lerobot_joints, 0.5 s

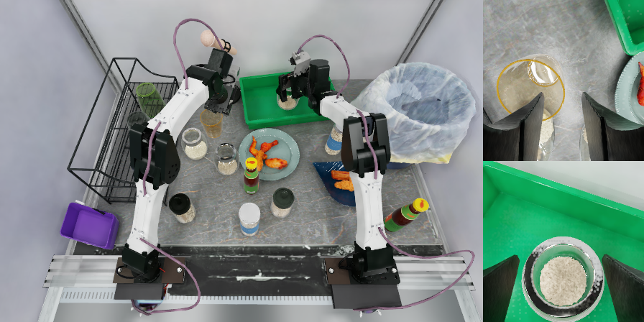R joints 10 142 111 8 -19 -7, 653 -136 96, 80 47 -37, 50 -86 0, 87. L joints -23 134 129 -55 -5 -1, 505 108 130, 49 -12 -86, -34 -94 -7, 37. Camera -115 15 860, 50 3 -87, 1 -100 -3
{"right_j1.pos": 9.9, "right_j2.pos": 142.1, "right_j3.pos": 111.2, "right_j4.pos": 7.9, "right_j5.pos": -18.7, "right_j6.pos": -7.3, "right_grip.pos": 99, "left_j1.pos": -23.0, "left_j2.pos": 134.0, "left_j3.pos": 128.6, "left_j4.pos": -55.0, "left_j5.pos": -5.0, "left_j6.pos": -0.5, "left_grip.pos": 42}

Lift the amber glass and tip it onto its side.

{"right_j1.pos": 9.9, "right_j2.pos": 142.0, "right_j3.pos": 111.8, "right_j4.pos": 9.6, "right_j5.pos": -18.7, "right_j6.pos": -7.4, "right_grip.pos": 100, "left_j1.pos": -22.9, "left_j2.pos": 133.9, "left_j3.pos": 116.9, "left_j4.pos": -43.4, "left_j5.pos": -5.3, "left_j6.pos": -0.7, "left_grip.pos": 41}
